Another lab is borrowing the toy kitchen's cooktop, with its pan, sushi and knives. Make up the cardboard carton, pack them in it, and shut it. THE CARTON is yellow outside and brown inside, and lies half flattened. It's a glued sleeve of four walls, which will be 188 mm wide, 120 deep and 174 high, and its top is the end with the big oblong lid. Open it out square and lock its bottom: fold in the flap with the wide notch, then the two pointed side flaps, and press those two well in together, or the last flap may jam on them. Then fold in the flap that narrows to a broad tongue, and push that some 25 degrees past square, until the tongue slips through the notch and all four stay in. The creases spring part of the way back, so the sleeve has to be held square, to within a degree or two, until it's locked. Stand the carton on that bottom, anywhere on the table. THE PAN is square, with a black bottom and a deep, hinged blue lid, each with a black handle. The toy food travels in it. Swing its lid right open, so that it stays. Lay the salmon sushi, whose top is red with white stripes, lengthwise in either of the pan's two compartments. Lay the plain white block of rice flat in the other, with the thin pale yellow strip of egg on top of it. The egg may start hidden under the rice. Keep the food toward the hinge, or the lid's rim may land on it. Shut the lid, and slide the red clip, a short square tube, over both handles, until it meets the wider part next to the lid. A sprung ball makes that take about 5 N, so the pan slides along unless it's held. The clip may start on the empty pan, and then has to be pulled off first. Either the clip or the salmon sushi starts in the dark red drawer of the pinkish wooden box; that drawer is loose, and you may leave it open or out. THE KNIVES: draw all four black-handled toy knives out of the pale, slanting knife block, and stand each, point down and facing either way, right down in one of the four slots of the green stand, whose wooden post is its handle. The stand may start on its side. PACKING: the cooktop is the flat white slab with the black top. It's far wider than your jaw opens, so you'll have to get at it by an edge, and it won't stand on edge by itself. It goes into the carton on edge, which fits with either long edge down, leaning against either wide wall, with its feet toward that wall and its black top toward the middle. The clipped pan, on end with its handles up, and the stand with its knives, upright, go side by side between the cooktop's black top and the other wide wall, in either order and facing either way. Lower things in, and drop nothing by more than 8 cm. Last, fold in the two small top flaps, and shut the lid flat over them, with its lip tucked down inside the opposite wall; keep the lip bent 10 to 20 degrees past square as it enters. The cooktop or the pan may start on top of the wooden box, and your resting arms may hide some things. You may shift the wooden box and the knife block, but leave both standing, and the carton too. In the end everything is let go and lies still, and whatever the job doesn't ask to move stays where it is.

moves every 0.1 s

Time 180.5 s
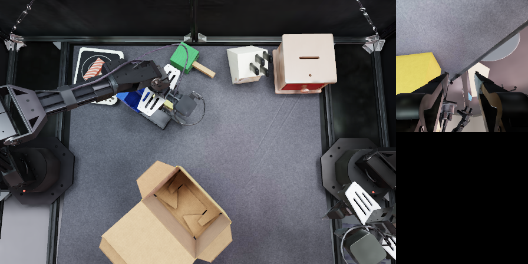C582 R574659218462588473558501419034 L476707305500600500554500584035

L503497498
L504496497
L503482497
L503468497
L502447499501497498500
L505431501502495495500
L498435505502488495500
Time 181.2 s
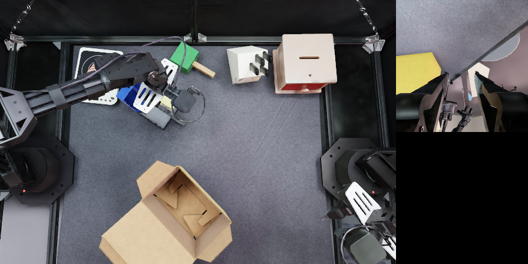C582 R574659218462588473558501419034 L475695304498600499550502586035

L491445508502482495500
L484452512502478494505
L477455516502476494505
L473458517502476494506
L469462515501476495500
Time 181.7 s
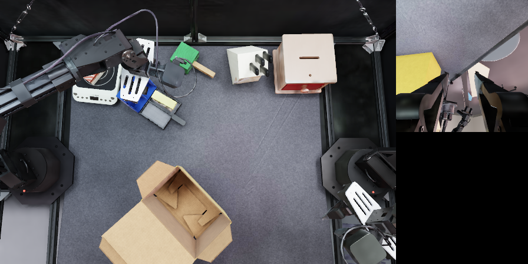C582 R574659218462588473558501419034 L466679310502600500519499598041

L464470514501477497500
L463474512501477497500
L474482507501484498500
L473487506501484498505
R499498500 L469489507500482498505
